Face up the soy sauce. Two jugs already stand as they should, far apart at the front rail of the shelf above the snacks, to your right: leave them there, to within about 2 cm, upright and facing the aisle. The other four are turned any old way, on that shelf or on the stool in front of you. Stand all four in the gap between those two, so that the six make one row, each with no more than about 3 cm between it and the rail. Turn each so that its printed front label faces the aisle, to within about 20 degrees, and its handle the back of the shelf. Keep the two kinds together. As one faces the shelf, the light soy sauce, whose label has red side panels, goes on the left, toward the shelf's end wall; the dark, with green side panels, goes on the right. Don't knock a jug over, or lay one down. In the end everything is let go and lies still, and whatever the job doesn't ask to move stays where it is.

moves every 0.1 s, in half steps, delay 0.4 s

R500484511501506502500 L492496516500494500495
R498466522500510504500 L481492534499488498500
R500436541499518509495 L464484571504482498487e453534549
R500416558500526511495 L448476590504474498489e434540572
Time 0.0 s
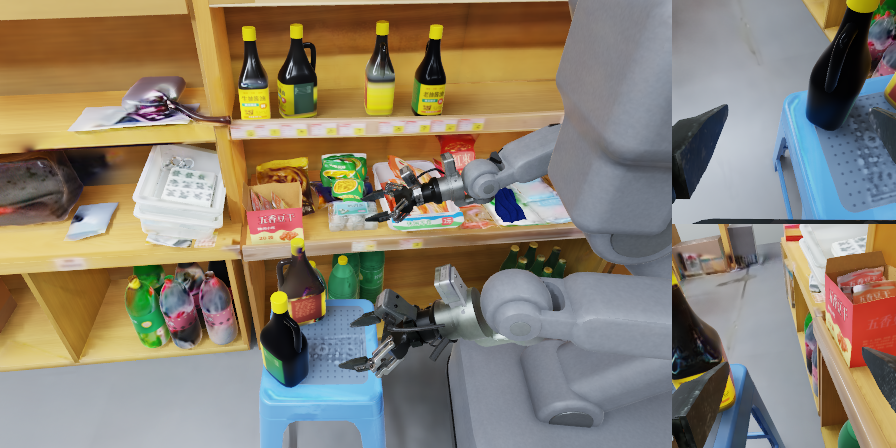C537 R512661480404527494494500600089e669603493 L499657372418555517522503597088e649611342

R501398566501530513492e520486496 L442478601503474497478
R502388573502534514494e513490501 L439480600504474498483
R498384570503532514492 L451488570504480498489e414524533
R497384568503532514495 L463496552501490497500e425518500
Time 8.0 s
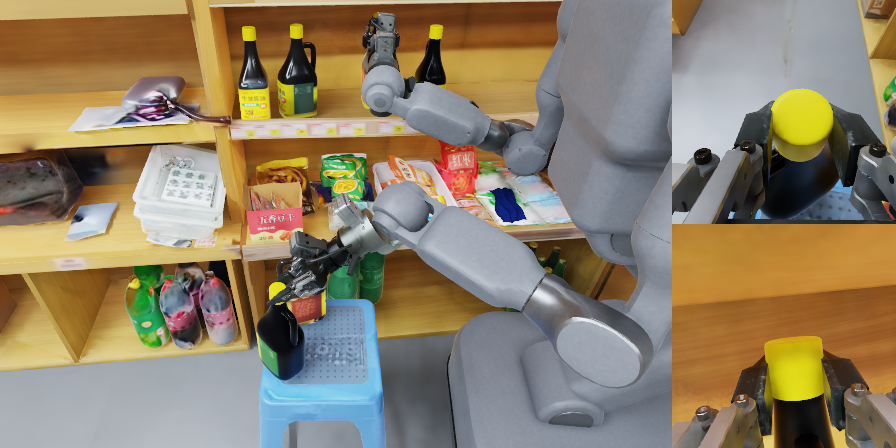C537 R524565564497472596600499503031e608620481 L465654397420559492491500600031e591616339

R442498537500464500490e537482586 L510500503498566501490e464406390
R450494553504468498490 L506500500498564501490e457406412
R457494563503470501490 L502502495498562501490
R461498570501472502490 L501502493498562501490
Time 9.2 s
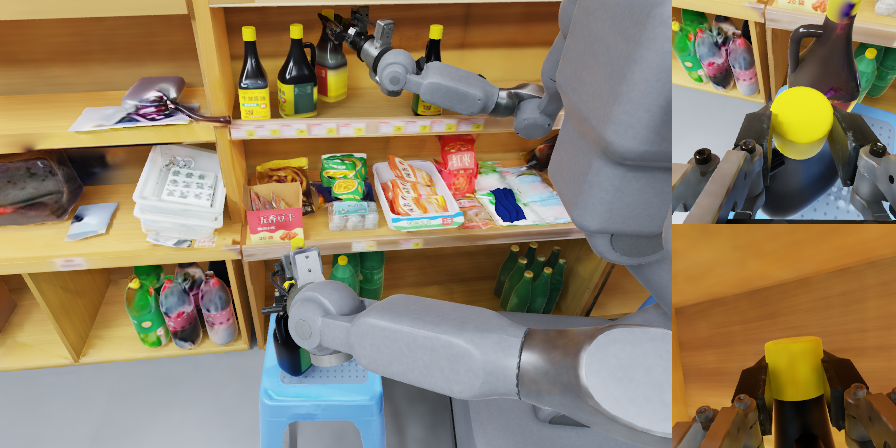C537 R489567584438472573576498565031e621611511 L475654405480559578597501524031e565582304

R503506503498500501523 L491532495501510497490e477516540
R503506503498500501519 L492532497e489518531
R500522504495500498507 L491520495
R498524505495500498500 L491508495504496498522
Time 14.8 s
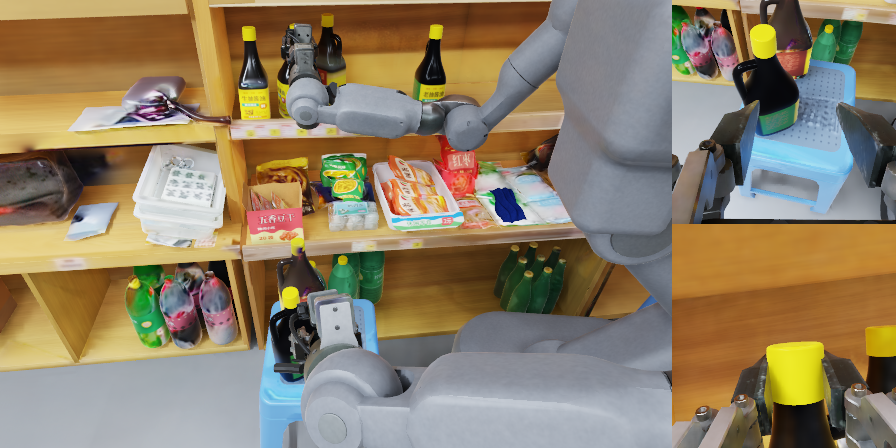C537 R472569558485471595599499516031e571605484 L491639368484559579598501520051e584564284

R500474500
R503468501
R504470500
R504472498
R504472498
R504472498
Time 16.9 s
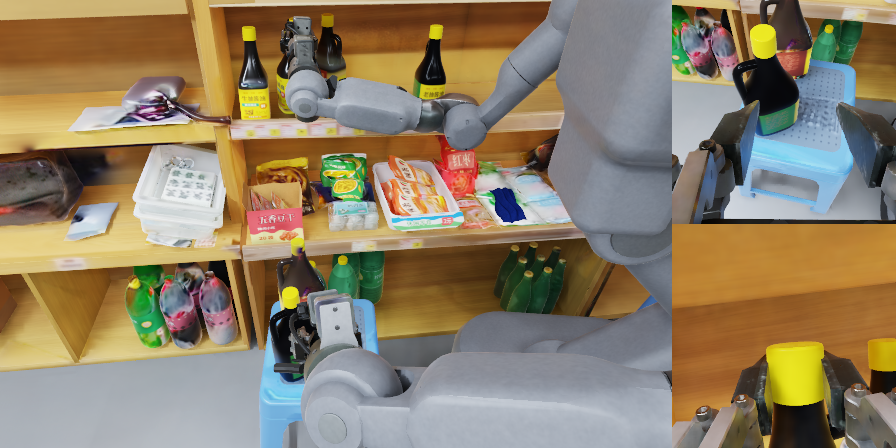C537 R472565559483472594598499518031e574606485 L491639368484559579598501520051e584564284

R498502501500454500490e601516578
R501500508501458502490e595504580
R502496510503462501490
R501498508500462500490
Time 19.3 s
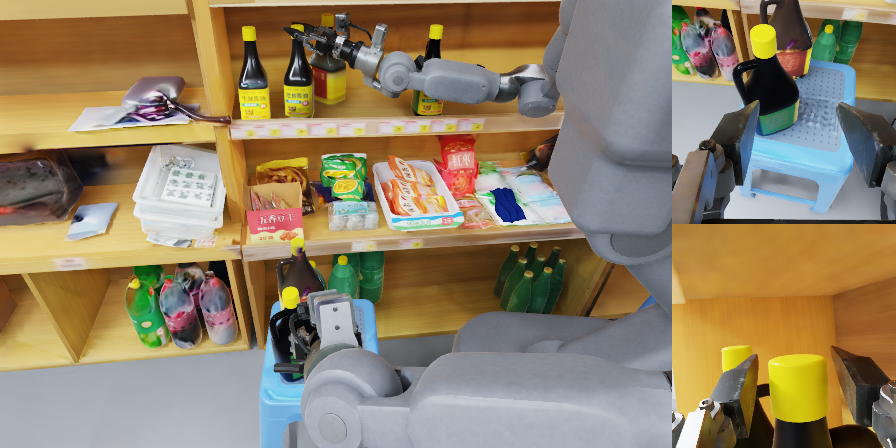C537 R467567553409471530532498595051e625603522 L491639368484559579598501520051e584564284

R501504502
hold
hold
hold
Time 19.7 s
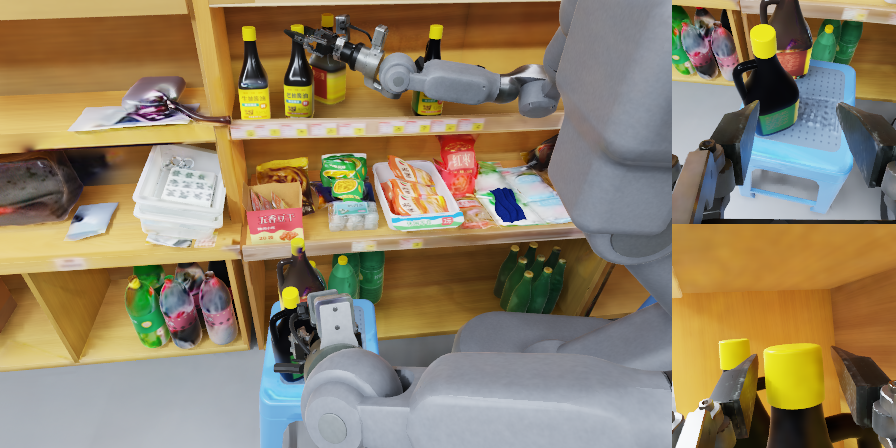C537 R467569554409472531533499595051e625604522 L491639368484559579598501520051e584564284

hold
R501500502500510500500
R502500504500522500500
R498496496499536503508
R499494498499550503507
R499494492499556503506
R497494493497556503500
R494496491497558503500
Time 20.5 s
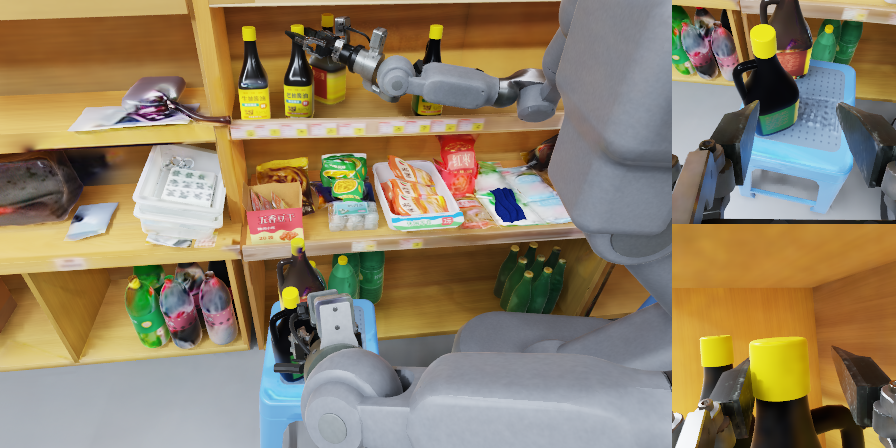C537 R469570557416472546549498587054e620607516 L491639368484559579598501520051e584564284

R495494493498562501500
R493496492498558501500
R491496493498554501500
R491498495498540501500
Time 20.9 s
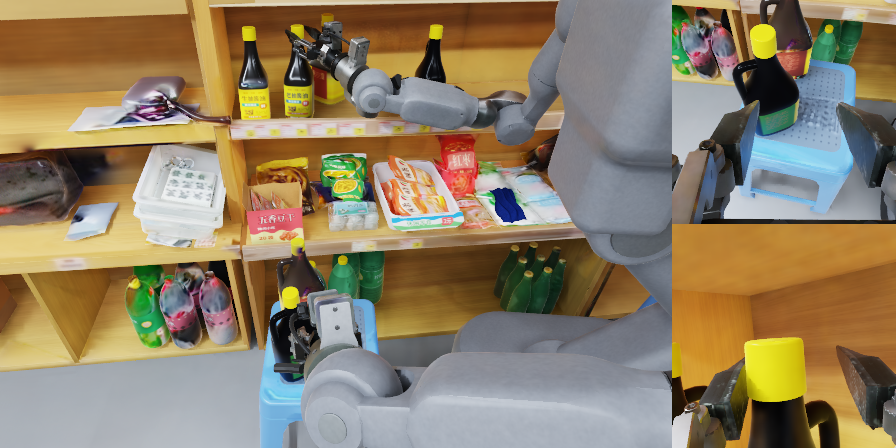C537 R472570558445471578582499557059e600612501 L491639368484559579598501520051e584564284

R490496496500526500500
R493494499500514500500
R493496499
R498494501
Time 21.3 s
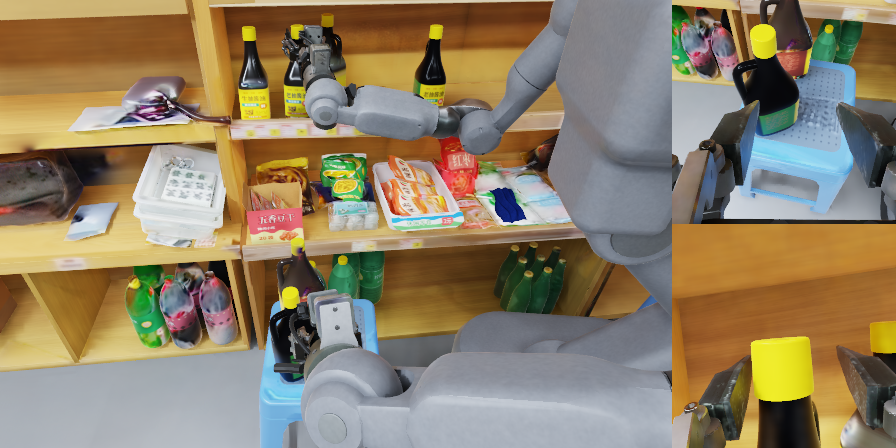C537 R473570557479472594598499522059e578609487 L491639368484559579598501520051e584564284

R501494502
R501494502
R500494500
R500496500
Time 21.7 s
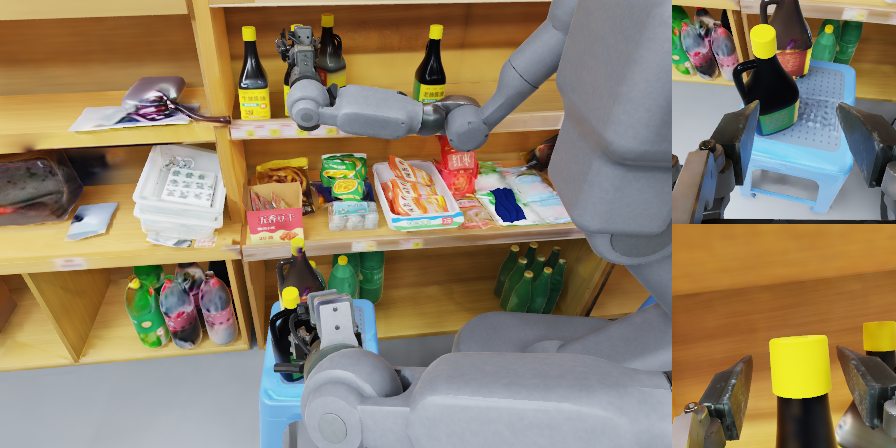C537 R472570557485472595599499516059e571606484 L491639368484559579598501520051e584564284

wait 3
R502500499
R505500496
R503500497500500500460
R502504499500500500460
R502504499500498500460
R499504498500498500469
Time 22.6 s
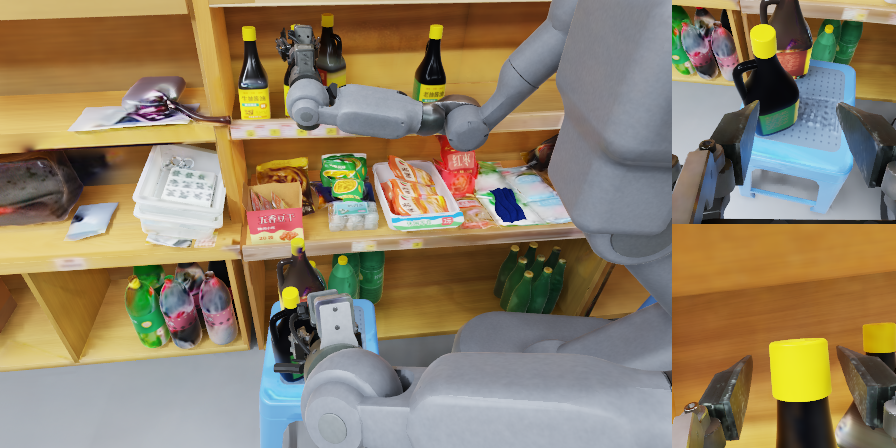C537 R472569557485472595599499515059e571606484 L491639368484559579598501520051e584564284

R499506498500500500470
R499504498500500500470
R499492498
R499480498
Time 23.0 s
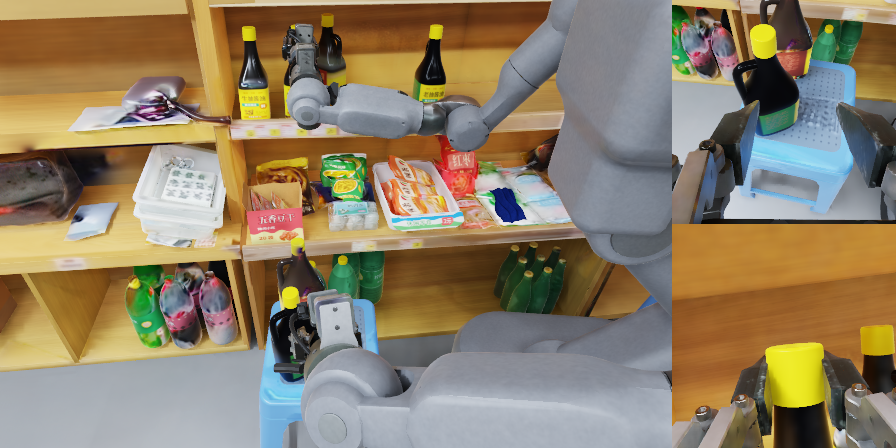C537 R473569557485472595599500516031e572606484 L491639368484559579598501520051e584564284

R500474500
R500470500
R502470499
R502472499
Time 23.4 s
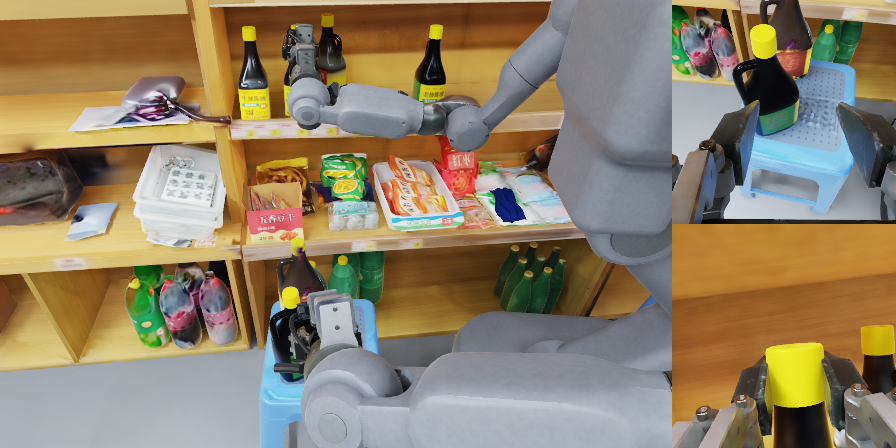C537 R473569557485473595599499516031e572606484 L491639368484559579598501520051e584564284

R501474497
R501474497
R502474499
R502474499
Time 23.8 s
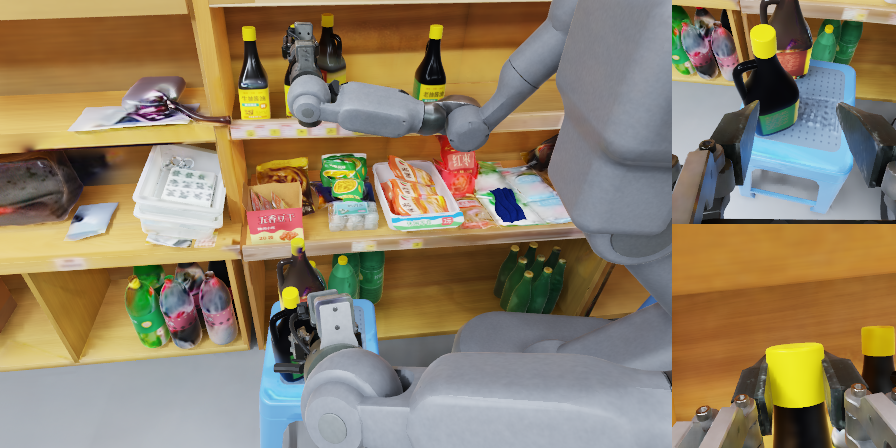C537 R473568557484474595599498516031e572606484 L491639368484559579598501520051e584564284

R500478500
R500484500
R500490500
R500494500
hold
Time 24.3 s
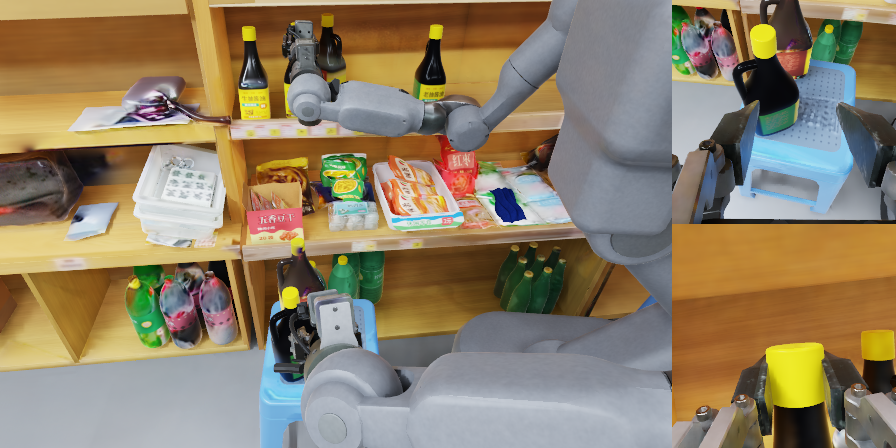C537 R473567557484473595599499516031e572606484 L491639368484559579598501520051e584564284

hold
hold
hold
hold
